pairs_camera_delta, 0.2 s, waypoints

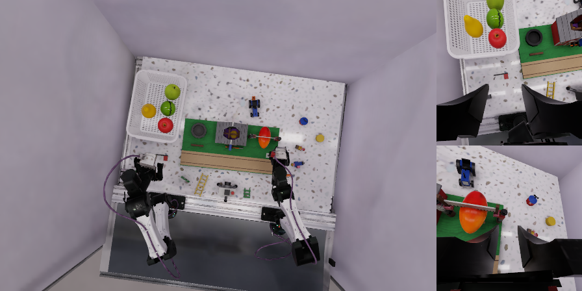R 304 14 1297, 15 -90 41, 95 2 -30, 36. L -285 77 1190, 19 -71 68, 97 24 -2, 67. Camera 1429, -1 -4 -100

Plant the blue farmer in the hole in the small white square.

R: position x=+23 y=+11 z=+25 rotation rx=-16.2 ry=+17.5 rz=-8.4 grip=+8 | L: position x=+0 y=+0 z=+0 rotation rx=+0.0 ry=+0.0 rz=+0.0 grip=-1
